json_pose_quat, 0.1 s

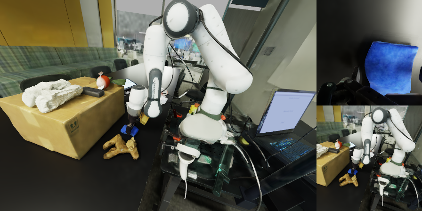R 448 92 20, 10 3 -99, -5 100 2, 90. Camera 199 564 576, 16 -84 -52, -95 -27 15
{"arm": {"position": [0.448, 0.092, 0.020], "rotation": [0.053, -0.026, 0.998, 0.014], "gripper": 0.090}}

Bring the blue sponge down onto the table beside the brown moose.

{"arm": {"position": [0.448, 0.093, 0.020], "rotation": [0.057, -0.033, 0.998, 0.012]}}
